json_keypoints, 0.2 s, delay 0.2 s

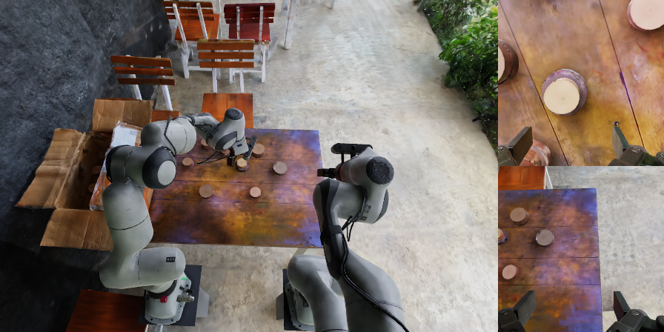R 350 -345 385, 46 -1 -89, 0 -100 1, 88. L 581 46 89, 1 2 -100, -95 31 0, 88. Camera -149 -35 1277, 50 1 -86, 4 -100 1
{"right": {"points": [295.0, -343.9, 491.9, 349.9, -290.9, 384.8, 349.7, -398.5, 385.5]}, "left": {"points": [579.5, 43.4, 209.1, 529.4, 62.7, 89.0, 632.0, 29.5, 89.3]}}

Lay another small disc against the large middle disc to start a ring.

{"left": {"points": [601.2, 44.2, 183.3, 551.5, 65.4, 63.5, 650.2, 23.2, 63.1]}}
